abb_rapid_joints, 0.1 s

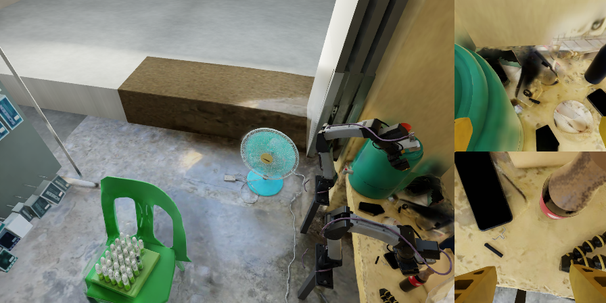R joints -5 72 67 -61 -7 -14, 286 -233 187, 42 9 -90, 20 -98 -1, 56. L joints -21 67 101 -70 -18 -12, 272 178 404, 83 1 -56, 0 -100 -2, 94. Camera -363 -806 1328, -15 67 -73, 98 22 0
T_ROB_R: MoveAbsJ [-4.7,71.8,67.5,-61.2,-7.4,-14.5], vmax, fine, tool0;
T_ROB_R: g_MoveTo 55.6;
T_ROB_L: MoveAbsJ [-21.5,67.1,101.0,-70.4,-18.1,-11.9], vmax, fine, tool0;
T_ROB_L: g_MoveTo 94.4;

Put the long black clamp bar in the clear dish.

T_ROB_R: MoveAbsJ [-4.4,66.9,60.8,-60.8,-11.4,-24.9], vmax, fine, tool0;
T_ROB_R: g_MoveTo 47.0;
